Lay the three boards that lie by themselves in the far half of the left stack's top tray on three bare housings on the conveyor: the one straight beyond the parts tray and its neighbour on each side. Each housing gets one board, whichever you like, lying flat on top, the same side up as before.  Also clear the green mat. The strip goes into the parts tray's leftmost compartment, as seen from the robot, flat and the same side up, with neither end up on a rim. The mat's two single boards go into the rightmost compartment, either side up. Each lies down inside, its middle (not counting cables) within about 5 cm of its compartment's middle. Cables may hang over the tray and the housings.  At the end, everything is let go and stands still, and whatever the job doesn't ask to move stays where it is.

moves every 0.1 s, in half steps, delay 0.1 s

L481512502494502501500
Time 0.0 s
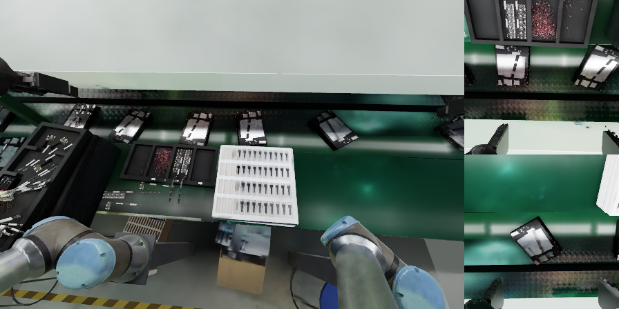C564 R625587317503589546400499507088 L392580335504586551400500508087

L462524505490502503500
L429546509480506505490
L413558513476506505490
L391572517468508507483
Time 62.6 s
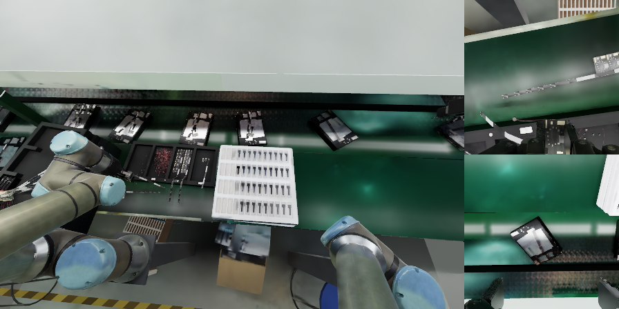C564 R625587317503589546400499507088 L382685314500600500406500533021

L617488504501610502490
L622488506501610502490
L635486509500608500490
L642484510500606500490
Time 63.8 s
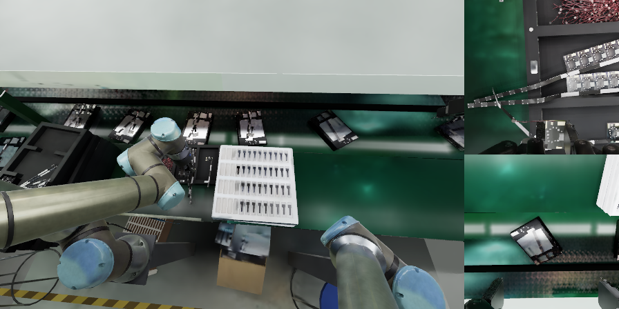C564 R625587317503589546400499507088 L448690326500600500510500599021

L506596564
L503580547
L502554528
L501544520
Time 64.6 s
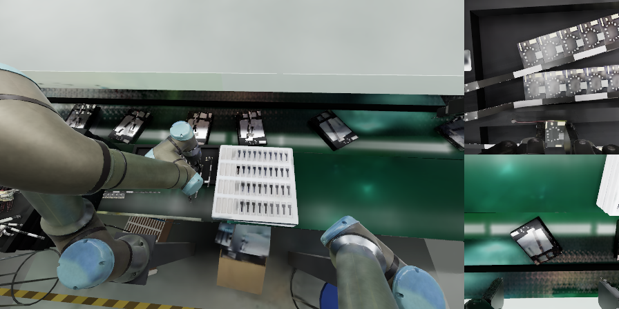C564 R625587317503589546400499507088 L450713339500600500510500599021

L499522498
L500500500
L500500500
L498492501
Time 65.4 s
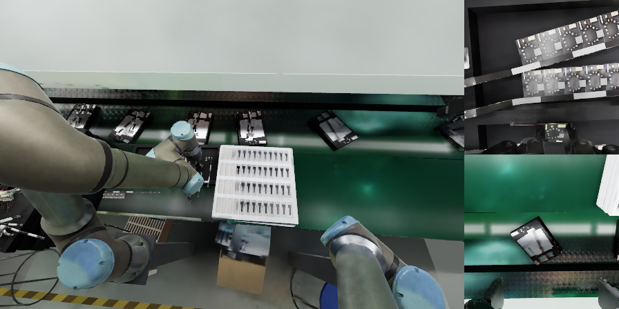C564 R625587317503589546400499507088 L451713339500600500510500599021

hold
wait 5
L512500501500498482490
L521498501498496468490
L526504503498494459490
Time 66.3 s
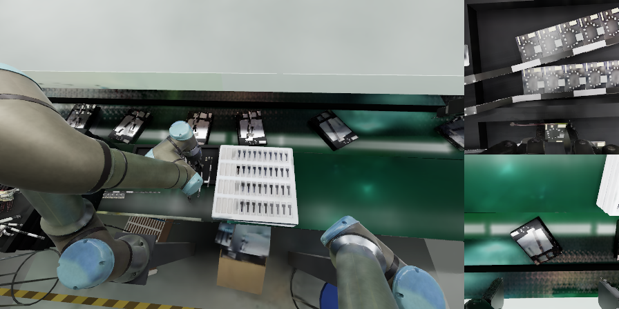C564 R625587317503589546400499507088 L452712339506600500510499600021

L523510502495494462490
L519516502497496466490
L512518503496496469490
L504514500499498483490
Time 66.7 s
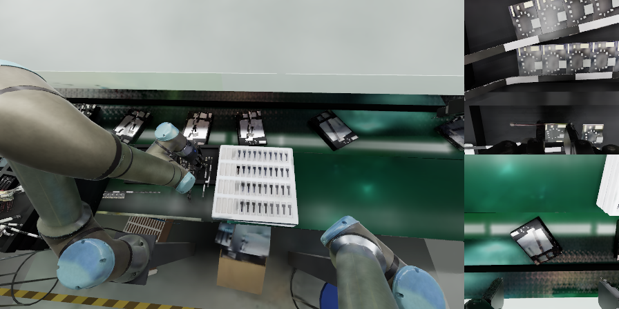C564 R625587317503589546400499507088 L456713340530596499506499600021

L500508500497498495490
hold
hold
hold
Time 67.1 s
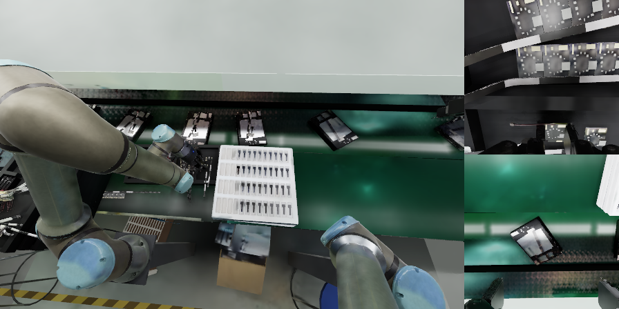C564 R625587317503589546400499507088 L456715340534594498505501600021

hold
L501498502501500497515
L501500502501500497515
L497478499500500504515
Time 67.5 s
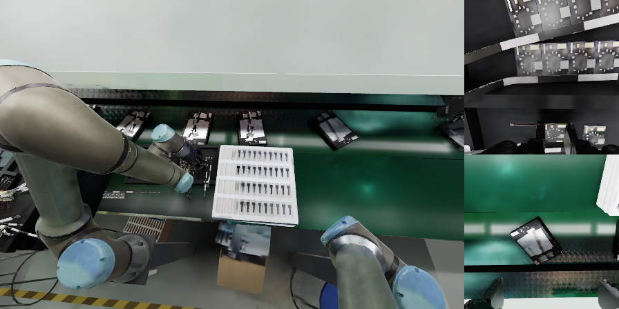C564 R625587317503589546400499507088 L457715340535594498505500600026

L492460497500500513500
L481430493501498520500
L471424485501496521500
L454438469493462523500
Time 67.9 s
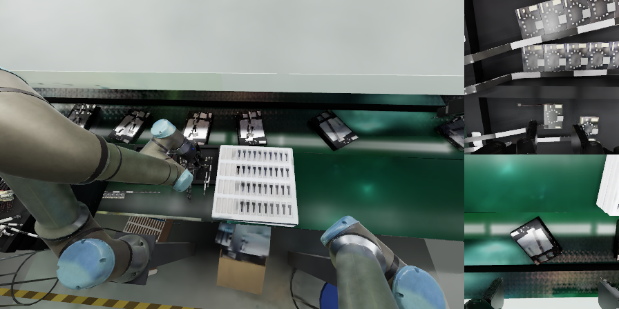C564 R625587317503589546400499507088 L454706339527596498504501600036

L446460457488430521500
L447486459484402518500
L455494466485398516500
L462502472488396512495
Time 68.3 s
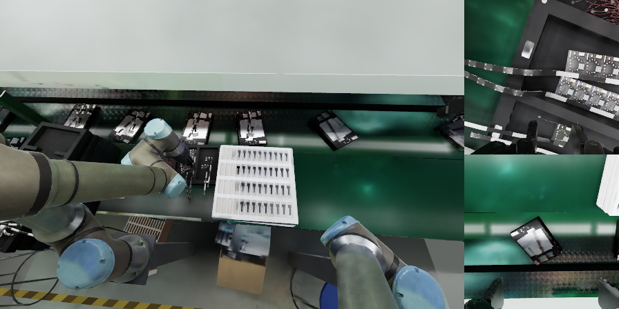C564 R625587317503589546400499507088 L445700333514599500460506592036

L463504473490396511495
L466506476492396511493
L470506479494394512500
L473506480496394511500
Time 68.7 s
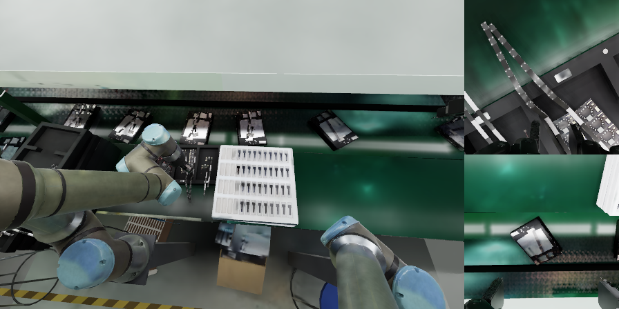C564 R625587317503589546400499507088 L439700328506600500411505546029

L473508480498394510500
L482506486498434505500
L492502493499474503500
hold
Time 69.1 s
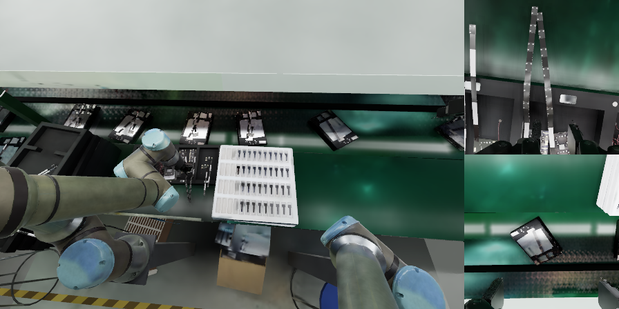C564 R625587317503589546400499507088 L435701325500600500400500493028

hold
hold
hold
L501518502
L500536504
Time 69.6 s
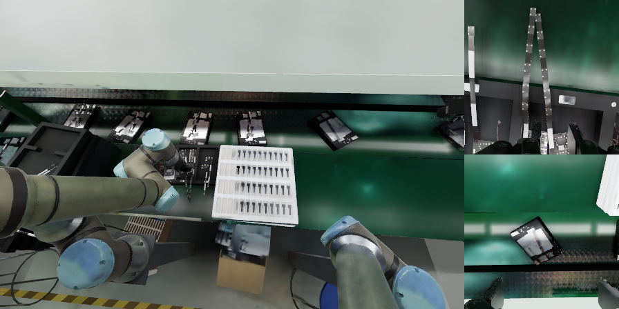C564 R625587317503589546400499507088 L435702325500600500400500493028

L498552501
L496552500
L496546497
L496542497
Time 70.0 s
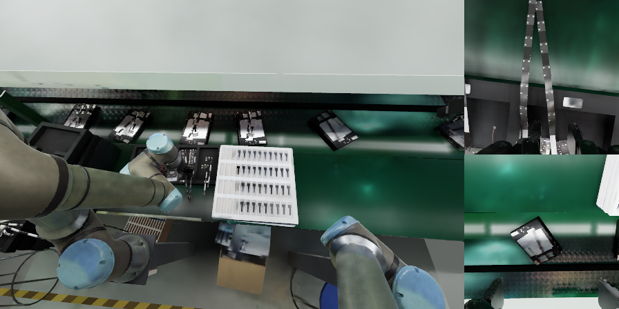C564 R625587317503589546400499507088 L435710326501600501400501494028

L498534496
L498534496
L488520497500508500500
L479510497500516500500
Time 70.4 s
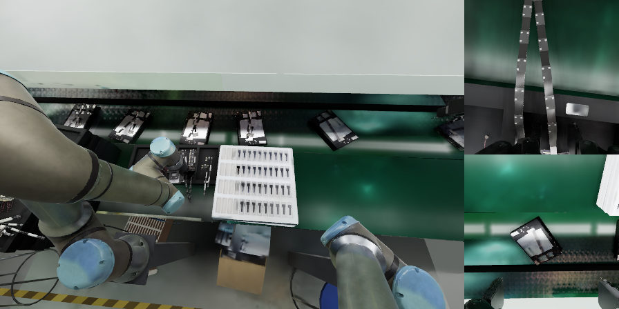C564 R625587317503589546400499507088 L435716326501600501400501494028

L470502497500520500500
L471500499500520500500
L469500499500518500500
L469500499500516500500
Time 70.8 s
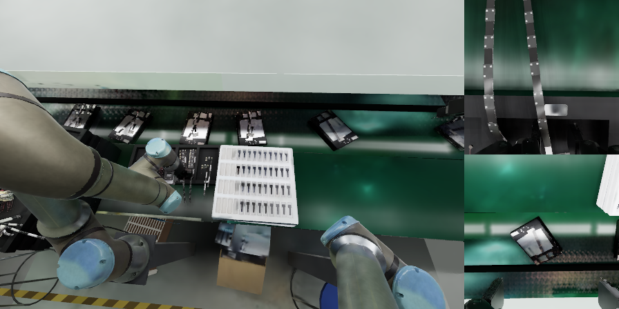C564 R625587317503589546400499507088 L430716326501600501400501506028

L473502500500510500500
L476502500500508500500
L479500501
L476502500498504501500
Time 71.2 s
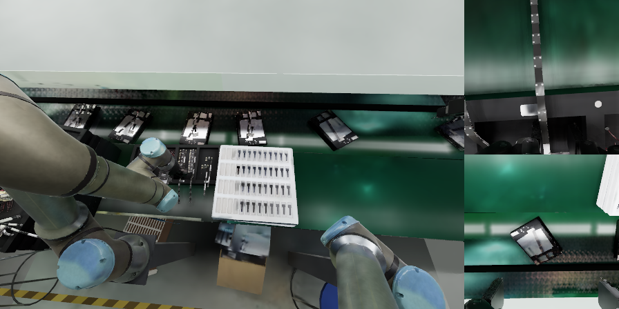C564 R625587317503589546400499507088 L425716326501600501401501513028

L476502500
L479502501498504501500
L479500503
L481500502
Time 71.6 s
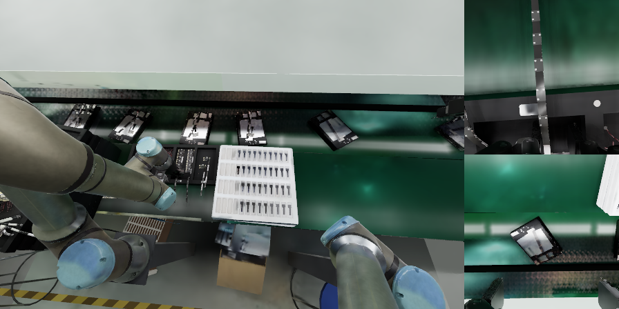C564 R625587317503589546400499507088 L422716327501600500401501515028

L487500502
L494502501
L500490500
L503476501
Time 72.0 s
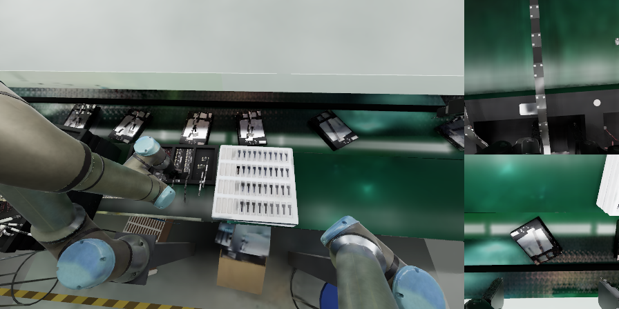C564 R625587317503589546400499507088 L420716327501600500401501516028

L501446502
L495428503
L479404508502490499500
L468392511500480500500
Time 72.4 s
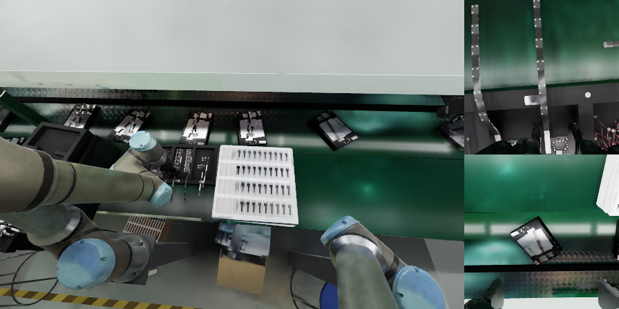C564 R625587317503589546400499507088 L420706327501600500401501515028

L462398514500466500500
L466414512500462500500
L478456506500472500500
L493482503500488500500
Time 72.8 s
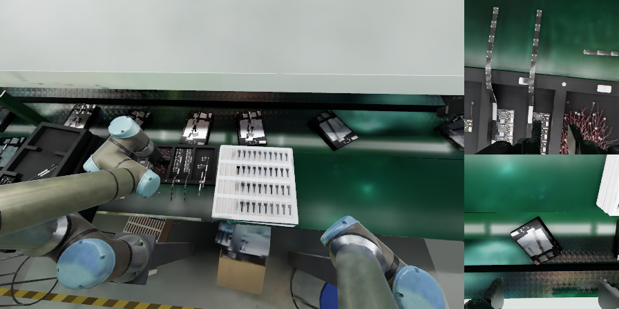C564 R625587317503589546400499507088 L414689329501600500400501496028

hold
hold
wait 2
L479502492500488500500
L457502485500476500500
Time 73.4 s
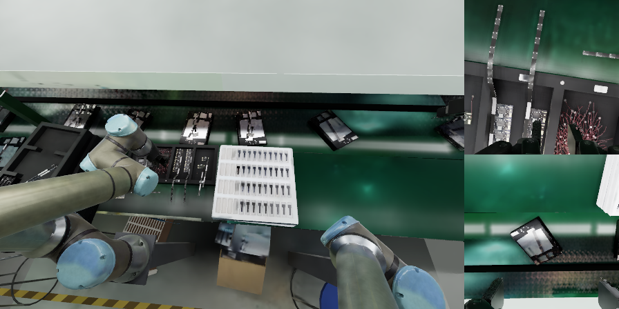C564 R625587317503589546400499507088 L413688329501600500400501492028

L418506468500452500500
L397510461500438500500
L375516451500424500509
L369522449500420500509
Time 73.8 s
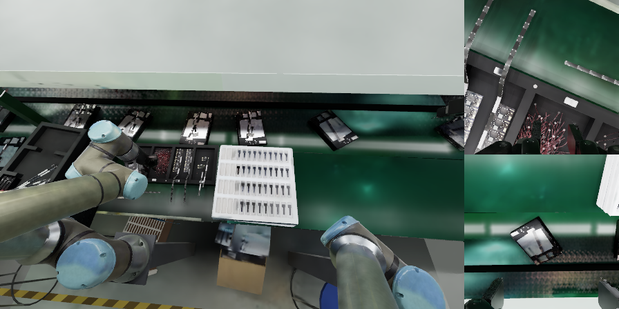C564 R625587317503589546400499507088 L398689324501600500407501462029

L364528447498418501513
L364532447498418501505
L366540447498418501509
L369544447500416500505
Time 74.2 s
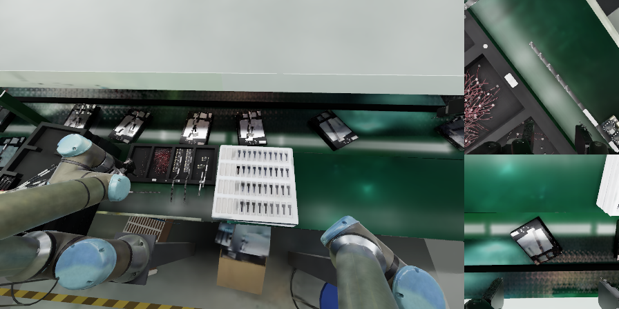C564 R625587317503589546400499507088 L374694315500600500439501421042

L377546450499422498508
L385546453499426498500
L412538464500444500505
L434530474498456501500
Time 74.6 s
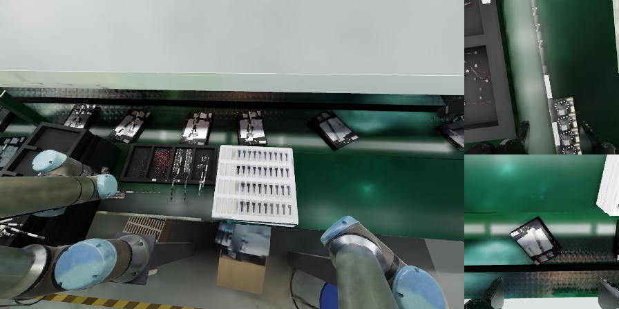C564 R625587317503589546400499507088 L351702306501600500484501401051

L467514487500480500500
L486506493500490500500
hold
hold
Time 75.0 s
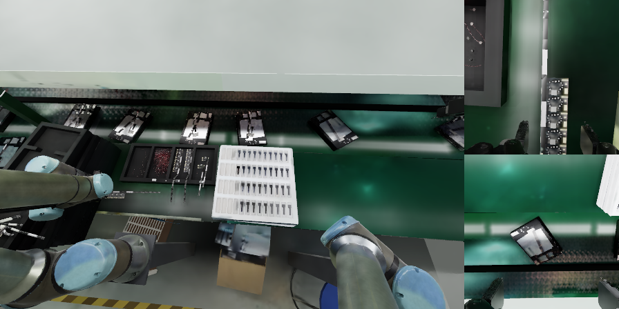C564 R625587317503589546400499507088 L345705304501600501498501400052

hold
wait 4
L500516500
L500534500
L501556497
